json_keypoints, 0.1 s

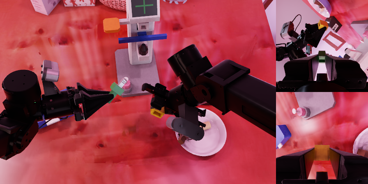R 291 -48 103, 15 45 -88, -18 -86 -47, 30. L 286 74 171, 30 -94 -15, 73 33 -60, 14. Camera 0 0 711, 48 1 -88, 2 -100 0
{"right": {"points": [272.5, -101.9, 208.4, 295.6, -26.4, 114.7, 286.5, -69.2, 91.1]}, "left": {"points": [250.3, 187.0, 189.3, 298.5, 79.6, 160.8, 274.0, 68.5, 181.0]}}

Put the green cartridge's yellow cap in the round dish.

{"right": {"points": [257.0, -121.7, 206.0, 282.3, -72.4, 99.1, 278.9, -90.7, 91.7]}, "left": {"points": [252.7, 177.2, 189.4, 302.9, 69.5, 169.8, 289.8, 62.8, 183.4]}}
